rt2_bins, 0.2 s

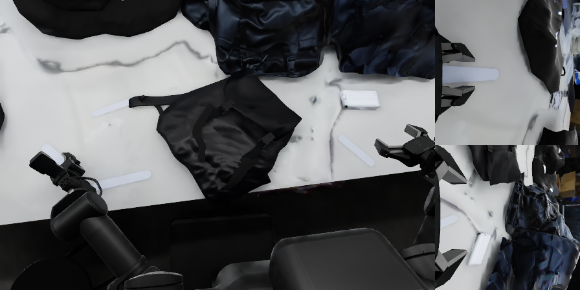R 360 -444 231, 76 28 -59, 36 -93 2, 107. L 353 596 26, 52 56 -64, 74 -68 1, 47. Camera 168 166 955, 23 -11 -97, -7 -99 10

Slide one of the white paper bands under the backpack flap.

0 128 128 128 128 128 128 0 128 128 125 128 129 128 144
